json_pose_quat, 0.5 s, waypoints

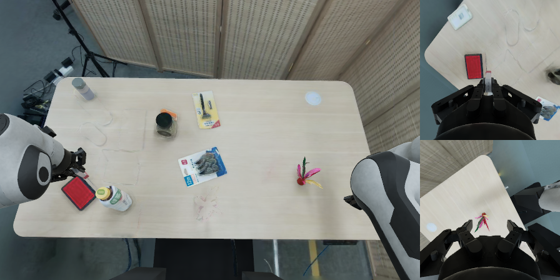R 364 -400 262, 0 0 -100, -88 48 0, 85. L 397 418 160, 1 2 -100, 74 -67 -1, 13. Camera 224 -4 882, 38 0 -92, 4 -100 1
{"right": {"position": [0.364, -0.400, 0.262], "rotation": [0.000, -0.510, 0.860, 0.002], "gripper": 0.085}, "left": {"position": [0.397, 0.418, 0.160], "rotation": [0.006, -0.913, -0.407, -0.006], "gripper": 0.013}}

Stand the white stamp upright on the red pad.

{"left": {"position": [0.359, 0.462, 0.157], "rotation": [0.000, -0.908, -0.419, -0.001], "gripper": 0.000}}
